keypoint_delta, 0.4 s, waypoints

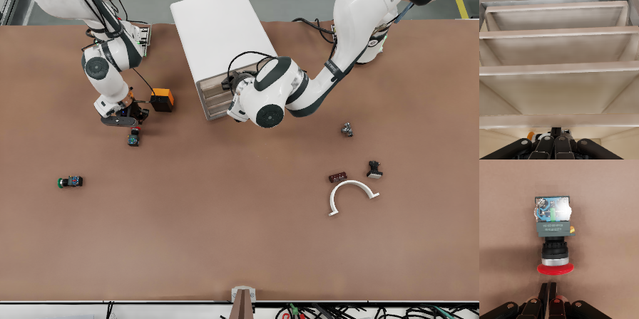R -431 1043 549, 1 100 1, -100 0 7, 8. L -32 823 611, -27 57 78, -95 0 -33, 0. Camera 1062, -2 94 34, 100 2 0

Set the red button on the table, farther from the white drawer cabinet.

R496448473559499495438499504 L519501449508511495500511492
